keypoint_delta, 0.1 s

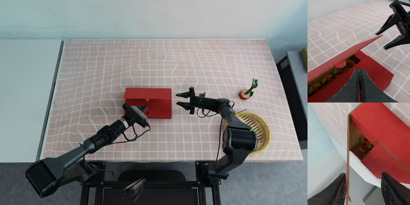R 130 896 352, -84 44 32, 10 70 -70, 40. L -45 820 278, 64 39 66, 71 0 -70, 0. Camera 1016, 0 94 35, 100 0 0

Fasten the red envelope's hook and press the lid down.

R504491456490495483506507502 L498497500498500502498500502
